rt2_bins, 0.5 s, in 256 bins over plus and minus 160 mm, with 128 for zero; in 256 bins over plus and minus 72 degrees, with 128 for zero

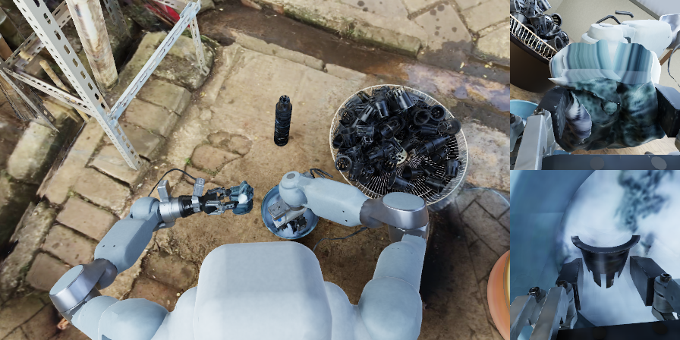R 372 -133 30, -12 -7 -99, 87 48 -14, 41. L 399 42 302, 9 -99 12, -76 1 66, 64. Camera -4 2 1545, 36 0 -93, -4 -100 -2

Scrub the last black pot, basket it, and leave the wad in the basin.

0 128 127 128 128 128 128 255 128 128 128 128 128 128 111
